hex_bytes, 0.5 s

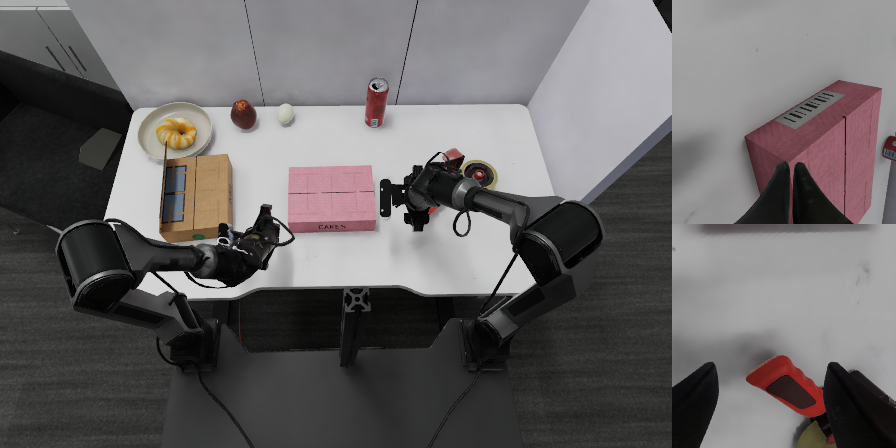R 183 827 478, 3 93 35, 2 -35 93, 57. L -139 835 418, 15 71 69, 10 -71 70, 0. Camera 934, 1 89 46, 100 -1 0

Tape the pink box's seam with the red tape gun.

56D8E18E47267753CD6ED88677577981A857767FFF
